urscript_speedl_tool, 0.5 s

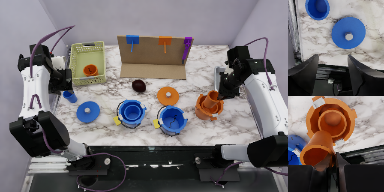R 344 637 357, 8 96 28, 97 -1 -24, 8. L -366 653 393, -6 94 33, 99 1 15, 56. Camera 852, 0 87 49, 100 0 0

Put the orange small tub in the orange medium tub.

speedl(in_tool([0.012, 0.025, 0.015, -0.01, 0.00, 0.00]), a=5) # right
rq_move(255) # right
speedl(in_tool([0.000, 0.000, 0.000, 0.00, 0.00, 0.00]), a=5) # left
rq_move(95) # left
